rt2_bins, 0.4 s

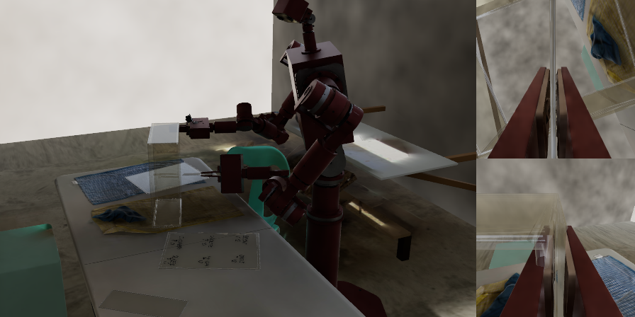R 582 -148 304, 100 10 -1, 10 -100 0, 3. L 448 10 179, 98 -19 -10, -3 34 -94, 2. Base. Head 22 60. Camera 296 1954 951, 1 -94 -34, -100 -2 0

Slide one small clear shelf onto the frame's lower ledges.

0 128 128 128 128 128 128 255 144 129 127 129 129 128 255 128 128 128 128 128
